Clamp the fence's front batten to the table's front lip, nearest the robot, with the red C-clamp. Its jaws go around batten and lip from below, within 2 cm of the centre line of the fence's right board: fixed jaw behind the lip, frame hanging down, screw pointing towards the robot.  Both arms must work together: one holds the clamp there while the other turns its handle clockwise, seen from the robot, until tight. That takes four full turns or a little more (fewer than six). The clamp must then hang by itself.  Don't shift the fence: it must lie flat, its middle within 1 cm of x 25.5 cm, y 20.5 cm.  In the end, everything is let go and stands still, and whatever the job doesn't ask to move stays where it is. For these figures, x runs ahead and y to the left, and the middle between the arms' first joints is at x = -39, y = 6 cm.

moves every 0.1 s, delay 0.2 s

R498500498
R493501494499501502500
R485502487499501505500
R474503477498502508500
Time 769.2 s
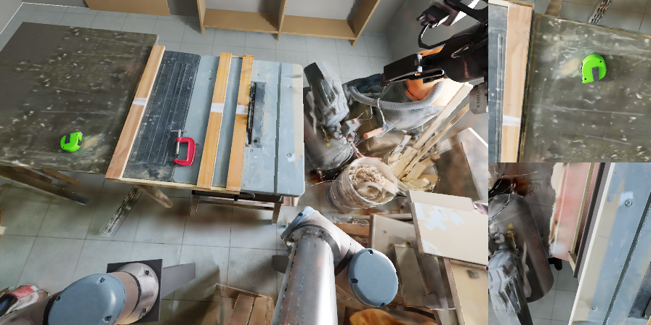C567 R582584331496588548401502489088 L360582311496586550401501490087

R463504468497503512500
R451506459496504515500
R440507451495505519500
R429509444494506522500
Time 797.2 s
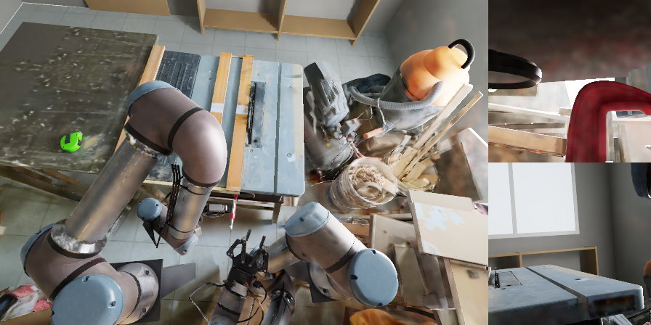C567 R518688264538500592592507462045 L498714288599500512500400502027

L500499505500499500490
L501499505
L501499505
L501498505
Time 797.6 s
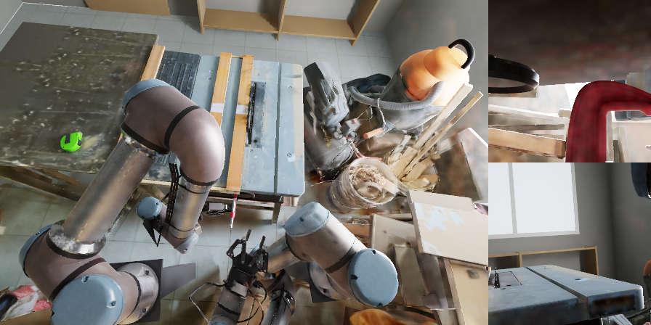C567 R518688264538500592592507462045 L498714289599500512500400502027

L501498505
L501498505
L500499504
L500499503
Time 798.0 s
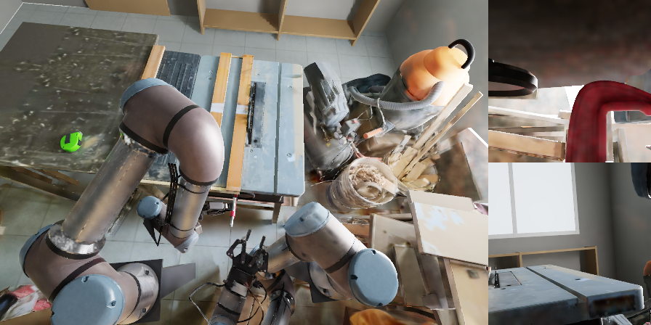C567 R518688264538500592592507462045 L498713290599500513500400502027

L500500502
hold
hold
hold
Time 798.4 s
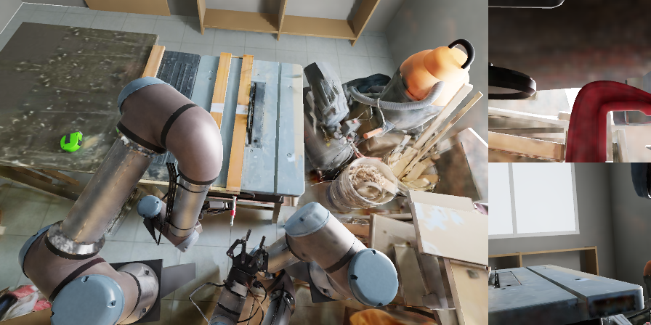C567 R518688264538500592592507462045 L498713291599500513500400502027

L500498501
L500497502
L500493501
L500490501
L500487500
L499485499
L499484499
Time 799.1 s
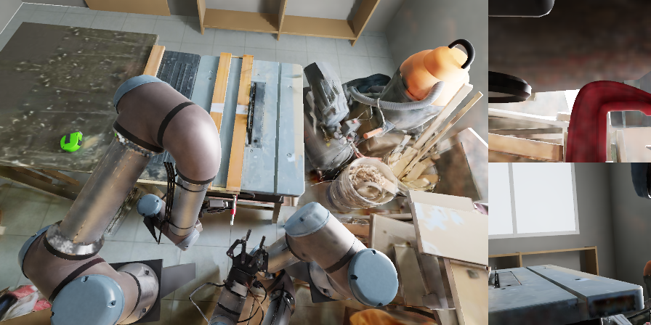C567 R518688264538500592592507462045 L498711292599500513500400501027

L499484499
L499487498
L499489497
L499492496
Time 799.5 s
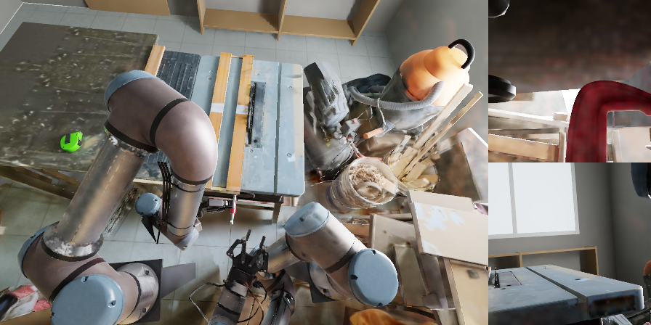C567 R518688264538500592592507462045 L498708292599500513500400501027

L500494496
L500496496
L500497497
L500498498
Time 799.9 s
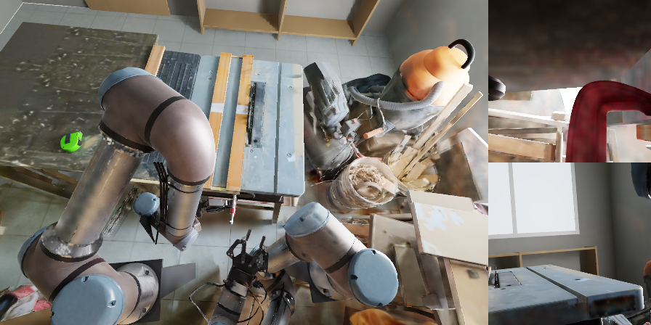C567 R518688264538500592592507462045 L498706291599500513500400501027

L500499498
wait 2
R493502502500497500500
R476506506500490499500
R454511510500482499500
R435516512500474499500
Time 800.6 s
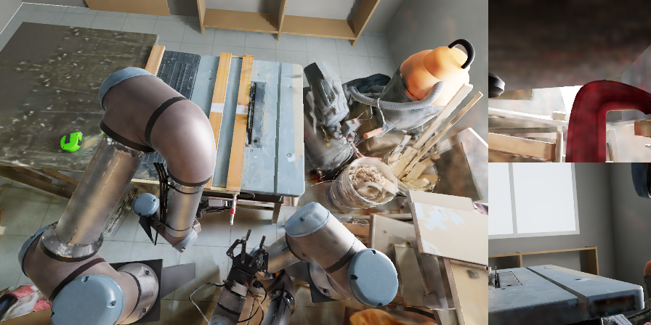C567 R517688264537500593593507463045 L498705290599501513500400502027

R426517511500471499500
R434516508500474500500
R452511505500482500500
R470507502500489500500
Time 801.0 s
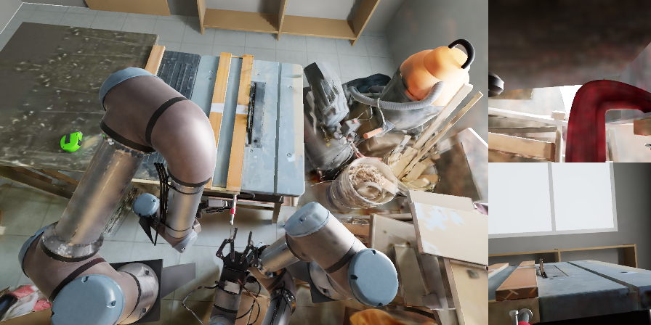C567 R502691267517500598598506483045 L498705290599500513500400502027

R484504501500494500500
R492502500
R496502500
hold
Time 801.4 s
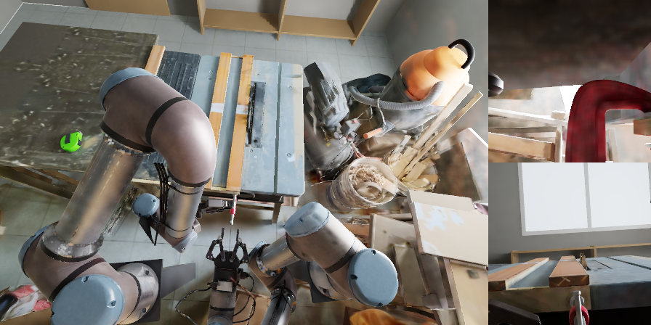C567 R495693267508500600599506492045 L498705290599500513500400502027

hold
hold
hold
hold
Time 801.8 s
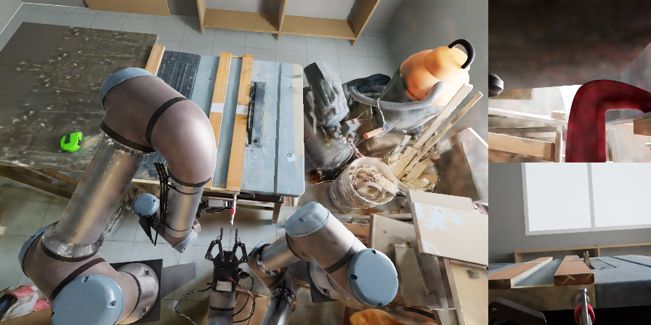C567 R495693267507500600600506493045 L498705290599500513500400502027

hold
R501499503500500500495
R501499505500500500495
R501499507500500500495
R501499508
R501499508
R501500507
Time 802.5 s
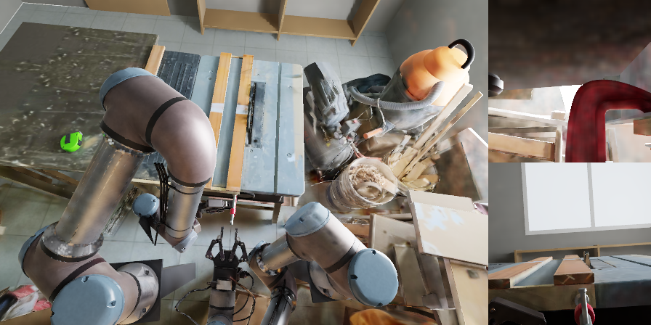C567 R495693269507500600600506493040 L498705290599500513500400501027

R501500506
R501500506500500500490
R501499505500500500490
R501499505500500500490
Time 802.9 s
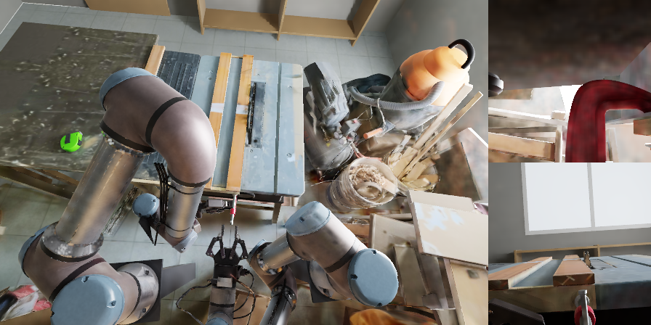C567 R495693270507500600600506493040 L498705290599500513500400501027

R501499505
R500499505500500500495
R500500505
R500500505
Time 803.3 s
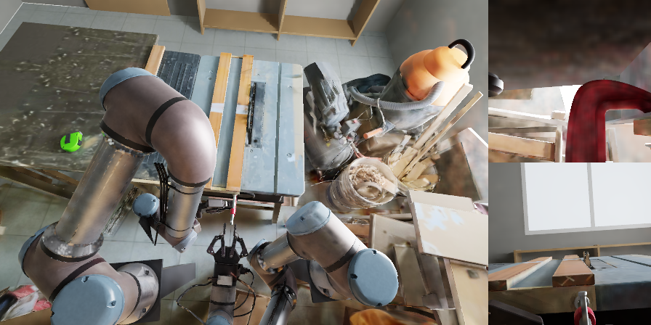C567 R495693271507500600600506493030 L498705290599500513500400501027

R500500504
R501499504500500500494
R501499504500500500494
R501499504500500500494
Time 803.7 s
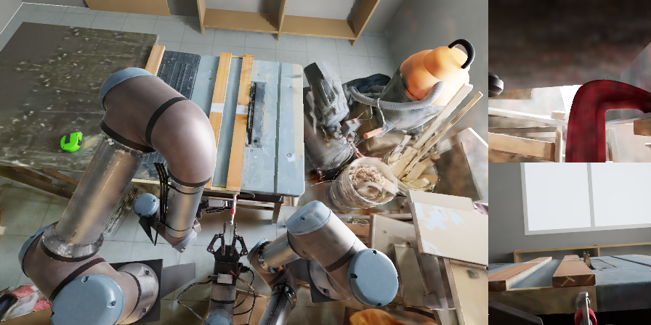C567 R495693272507500600600506493030 L498705290599500513500400501027

R501499505
R500500504500500501473
R500500503500500502476
R500500502500500502476
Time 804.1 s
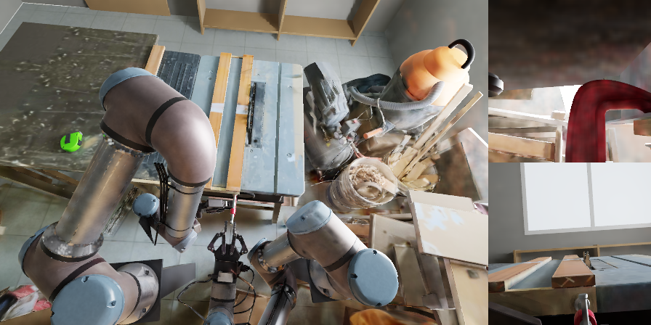C567 R495693273507500600600506493024 L498705290599500513500400501027

R500500501500500502476
R500500500500500501485
R500499500500500501490
R500499500500500500490
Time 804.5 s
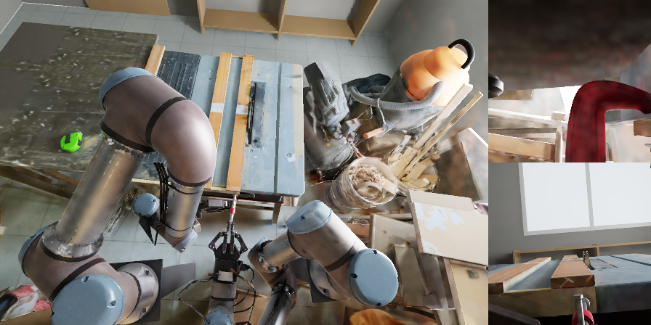C567 R495693273508500600599508492010 L498705291599500513500400501027

R500499500500500500490
R500499500501500521490
R500500500503500541490
R500500500504500561490
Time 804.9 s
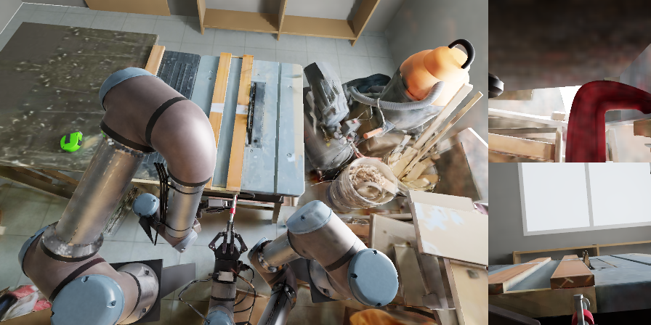C567 R495693273508500600599509492010 L498705291599500513500400501027

R500500500505500573490
R500500500505500580490
R500500500505500583490
R500500500505500585490
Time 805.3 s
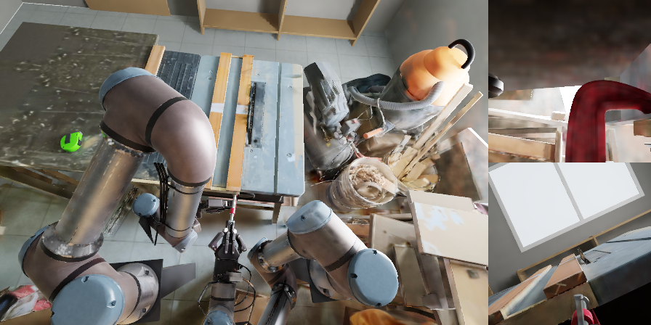C567 R495693274507500600582557494010 L498705291599500513500400502027

R500500500505500586490
R501500501505500586490
R501501501505500586490
R501501501505500587490
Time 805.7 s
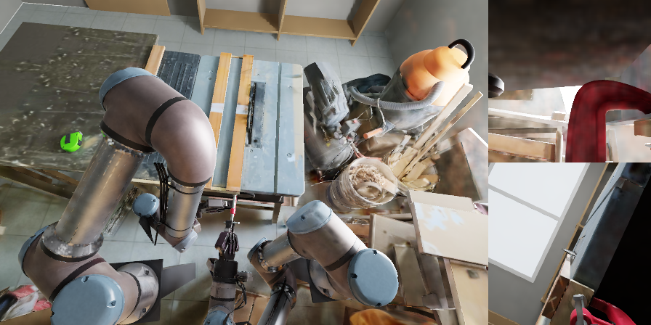C567 R495693273507500600526596499010 L498706291599500513500400502027

R501501501505500587490
R500501500505500587490
R500501500505500587490
R500502500505500588490
